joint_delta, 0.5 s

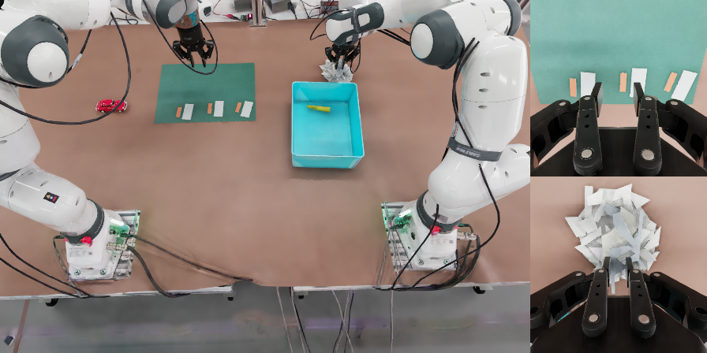R joints 17 39 0 -96 -3 134 22, 644 -334 59, -2 -4 -100, -3 -100 4, 20. L joints -23 22 -7 -104 3 126 -31, 556 205 185, 0 0 -100, -1 -100 0, 36. Camera -305 -22 1028, 43 0 -90, -3 -100 -2

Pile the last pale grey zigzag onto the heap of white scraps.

R491513507511518514474480 L500500500500500500500499
